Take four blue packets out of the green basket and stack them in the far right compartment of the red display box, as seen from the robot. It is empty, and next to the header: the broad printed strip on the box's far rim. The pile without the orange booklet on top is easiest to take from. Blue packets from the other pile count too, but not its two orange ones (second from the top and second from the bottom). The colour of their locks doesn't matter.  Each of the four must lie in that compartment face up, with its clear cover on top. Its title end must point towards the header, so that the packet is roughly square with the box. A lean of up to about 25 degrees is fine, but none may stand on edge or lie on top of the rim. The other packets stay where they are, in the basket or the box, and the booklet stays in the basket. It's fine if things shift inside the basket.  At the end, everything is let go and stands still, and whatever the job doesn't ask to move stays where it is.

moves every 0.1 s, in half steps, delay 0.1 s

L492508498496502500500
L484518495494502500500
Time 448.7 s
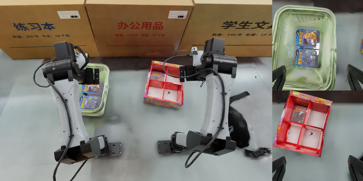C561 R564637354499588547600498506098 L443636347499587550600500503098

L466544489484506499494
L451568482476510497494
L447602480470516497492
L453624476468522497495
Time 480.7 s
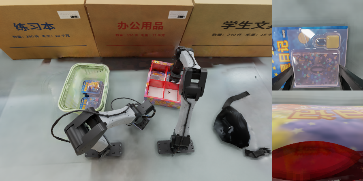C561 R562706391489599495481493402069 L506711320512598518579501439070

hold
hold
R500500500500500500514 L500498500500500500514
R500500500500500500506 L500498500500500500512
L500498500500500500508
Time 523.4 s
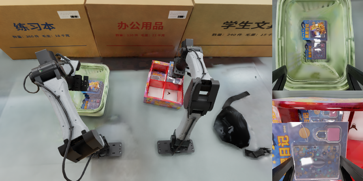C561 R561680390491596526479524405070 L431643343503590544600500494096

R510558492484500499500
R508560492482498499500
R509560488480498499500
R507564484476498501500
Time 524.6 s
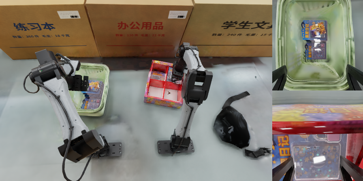C561 R564696392489599507478504403070 L431643343503590543600500494096

R501518488492498498500
R503518488492498498500
R502516490492498498500
R500516490492498498500
R498510490494498500500
R500502492
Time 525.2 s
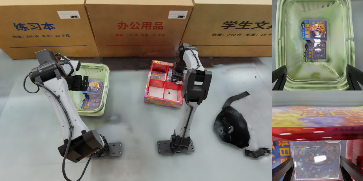C561 R564698391490599505478502402070 L431643343503590543600500494096

R500498494
R498498496
hold
hold
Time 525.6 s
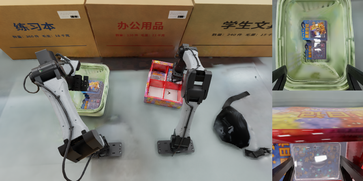C561 R564698391490599503479501402070 L431643343503590543600500494096

hold
hold
R500498500500500500514
R500498500500500500506
hold
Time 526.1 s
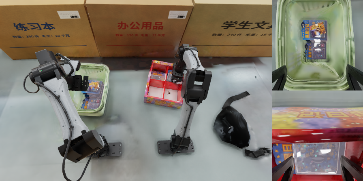C561 R564698391490599503479501402076 L431643343503590543600500494096

hold
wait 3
R500486506504500500500
R502472508508500500500
R501438512516500499500
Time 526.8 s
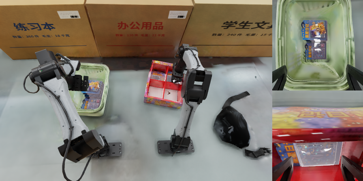C561 R564698390490599503479501402076 L431643343503590543600500494096

R501406516524500499500
R492372510529502489507
R482346499531502479507
R473360487522506465516
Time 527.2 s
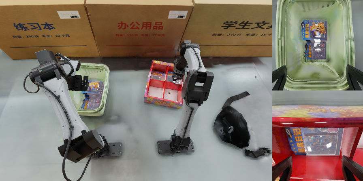C561 R564688392492599510479509403080 L431643343503590543600500494096

R459386476510508458512
R469428477502510462510
R489456475497514468500
R509476480497514478500
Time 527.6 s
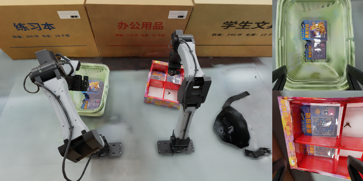C561 R556671391509598518483519403096 L431643343503590543600500494096

R519484489501512486500
R514492495502508492500
R510494498502506494500
R508494500502504496500
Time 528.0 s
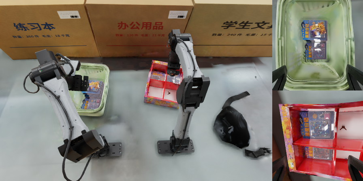C561 R557670389515598515481518404097 L431643343503590543600500494096

R506494500502504496500
R506494500
R502494502
R502496502
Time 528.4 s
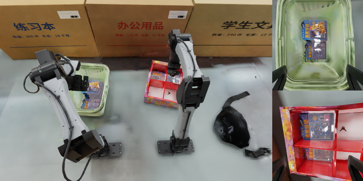C561 R558669389517597515479519404097 L431643343503590543600500494096

R500496502
R500496502
R500496502
R500496502
R500496502
R498496502
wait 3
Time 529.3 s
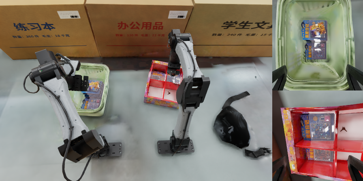C561 R558669389518597516479519404097 L431643343503590543600500494096

hold
hold
hold
hold
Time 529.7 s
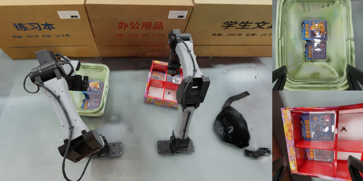C561 R558669389518597516479519404097 L431643343503590543600500494096

hold
hold
hold
hold
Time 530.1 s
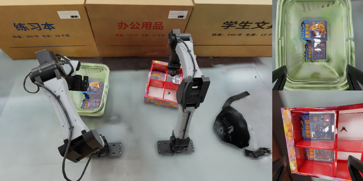C561 R558669389518597516479519404097 L431643343503590543600500494096

hold
hold
hold
hold
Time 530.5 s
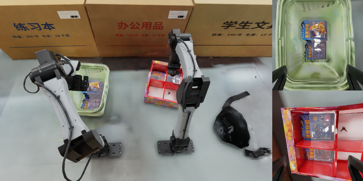C561 R558669389518597516479519404097 L431643343503590543600500494096

done
